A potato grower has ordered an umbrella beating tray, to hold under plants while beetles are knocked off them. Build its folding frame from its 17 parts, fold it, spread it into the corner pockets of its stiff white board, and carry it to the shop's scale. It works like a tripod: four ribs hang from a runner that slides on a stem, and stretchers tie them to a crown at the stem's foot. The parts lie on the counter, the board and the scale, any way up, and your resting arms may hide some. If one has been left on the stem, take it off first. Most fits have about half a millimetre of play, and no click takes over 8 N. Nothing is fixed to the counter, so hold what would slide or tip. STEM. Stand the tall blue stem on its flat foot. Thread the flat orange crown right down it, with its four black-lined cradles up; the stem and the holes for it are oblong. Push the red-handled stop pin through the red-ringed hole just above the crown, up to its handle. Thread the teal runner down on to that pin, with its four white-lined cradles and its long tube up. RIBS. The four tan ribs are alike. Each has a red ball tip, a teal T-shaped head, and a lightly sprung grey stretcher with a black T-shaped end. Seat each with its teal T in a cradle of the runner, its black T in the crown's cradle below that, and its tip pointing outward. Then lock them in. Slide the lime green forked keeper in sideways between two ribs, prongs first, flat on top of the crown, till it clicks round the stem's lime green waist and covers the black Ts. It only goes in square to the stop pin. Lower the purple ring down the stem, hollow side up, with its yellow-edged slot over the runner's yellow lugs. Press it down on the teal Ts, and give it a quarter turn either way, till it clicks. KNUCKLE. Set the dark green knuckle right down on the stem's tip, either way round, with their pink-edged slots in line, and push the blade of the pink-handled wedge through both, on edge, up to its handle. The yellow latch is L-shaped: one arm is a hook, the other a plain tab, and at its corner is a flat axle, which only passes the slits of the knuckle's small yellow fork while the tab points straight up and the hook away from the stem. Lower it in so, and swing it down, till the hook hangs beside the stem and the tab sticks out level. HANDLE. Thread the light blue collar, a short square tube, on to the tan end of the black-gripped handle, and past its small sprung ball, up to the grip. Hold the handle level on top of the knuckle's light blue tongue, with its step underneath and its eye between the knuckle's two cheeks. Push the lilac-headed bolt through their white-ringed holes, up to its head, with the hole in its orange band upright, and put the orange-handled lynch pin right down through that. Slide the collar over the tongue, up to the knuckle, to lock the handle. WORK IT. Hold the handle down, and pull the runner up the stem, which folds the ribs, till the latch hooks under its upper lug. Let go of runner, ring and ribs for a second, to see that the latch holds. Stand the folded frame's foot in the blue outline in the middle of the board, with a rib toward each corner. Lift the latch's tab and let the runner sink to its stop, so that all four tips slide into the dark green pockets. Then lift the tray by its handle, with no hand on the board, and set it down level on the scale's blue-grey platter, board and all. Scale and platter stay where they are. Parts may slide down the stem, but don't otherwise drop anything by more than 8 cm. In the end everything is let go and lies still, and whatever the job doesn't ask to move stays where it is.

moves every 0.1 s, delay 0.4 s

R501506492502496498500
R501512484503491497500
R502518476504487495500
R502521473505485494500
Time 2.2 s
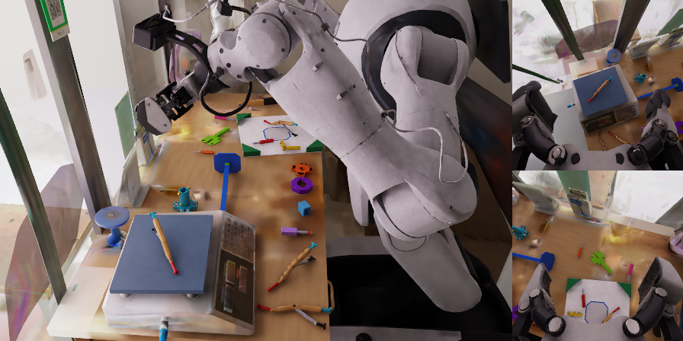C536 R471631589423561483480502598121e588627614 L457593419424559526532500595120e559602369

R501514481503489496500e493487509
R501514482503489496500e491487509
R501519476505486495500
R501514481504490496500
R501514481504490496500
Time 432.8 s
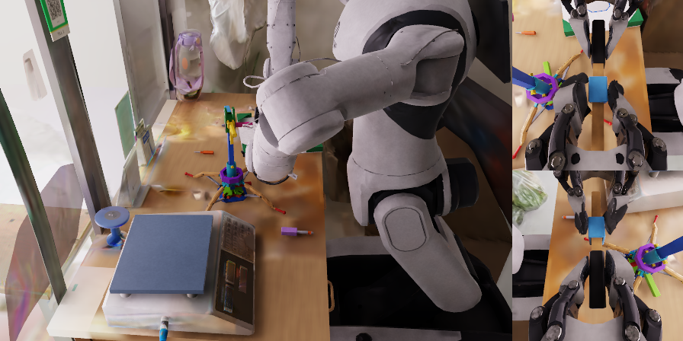C536 R513669510491553416401499510020e523559586 L513671503507552585600498493024e516580394

R501498498 L502497503
hold
hold
hold
L500499498
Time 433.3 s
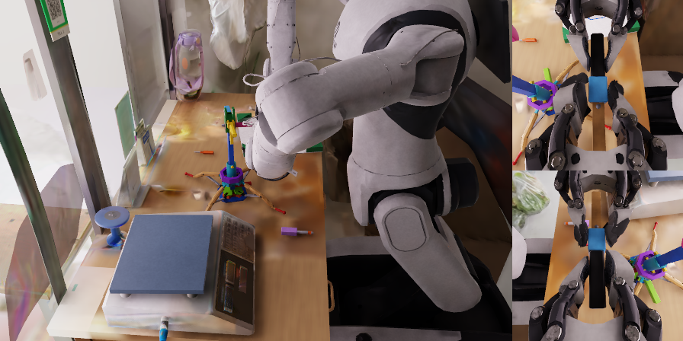C536 R514667507491550414400499509020e523559586 L514668505508550586600498492024e516580394

R500501501 L500499496501500500490
R500501501499500501490 L499500497
R499502501 L499501498501500500490
R499502501 L499501499
R499501501 L499501500
L499501502
L499500503
L500500504
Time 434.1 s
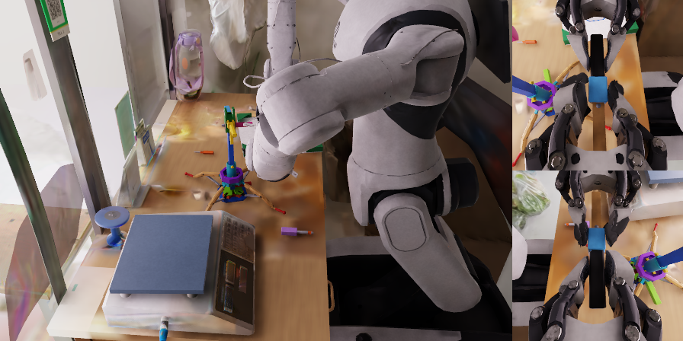C536 R514667507491549413400499509020e523560586 L515668504508548587600498491024e517580394

L500500504
L500499503
L500498502
L500498502
L500498502
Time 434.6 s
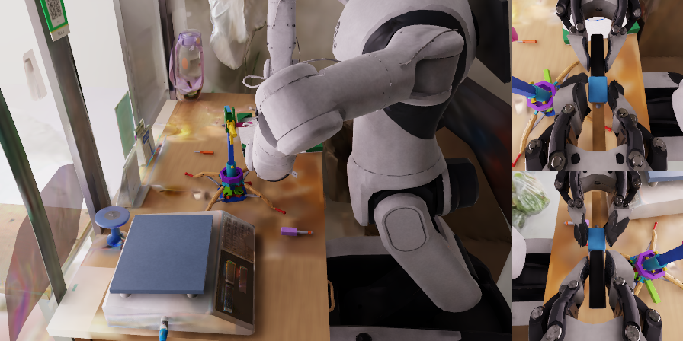C536 R514667508491550414400498509020e523560586 L514668505508548587600498492024e516580395

L501498502
L501498502
L500498502
L500498502
L501498502
L501498502
L501498502
L501498502
L501498502
L501498502500500500514
L501498502500500500514
L501499501500500500511
R501501502 L498502498
R501501502 L498502498
L499502498
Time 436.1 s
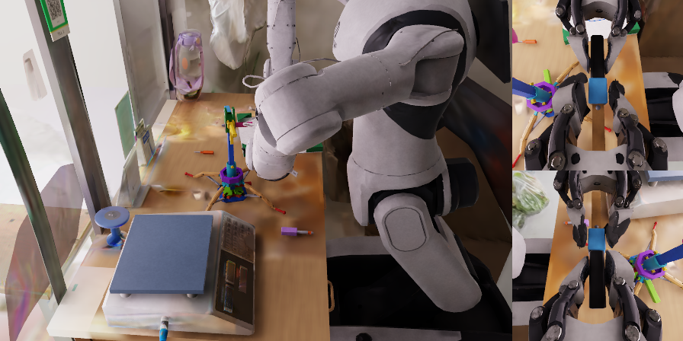C536 R514667507491550414400498509020e523560586 L514668506508548587600498492030e516580395

L499502498
L499497493
L498493486
L499495490
L499495492
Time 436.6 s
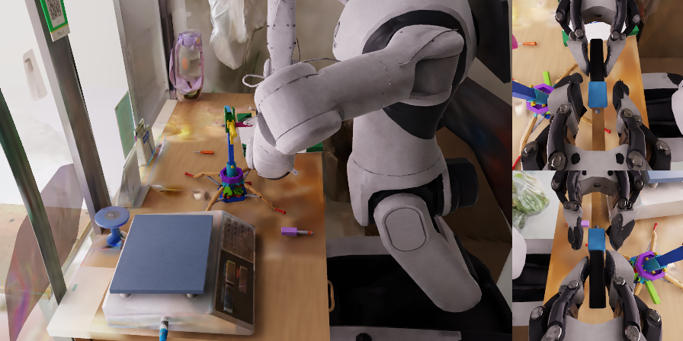C536 R514667507491549414400498509020e523560586 L515668506508548587600498492037e516580395

L501494491
L500494491
L500495493
L500495494
L500496494
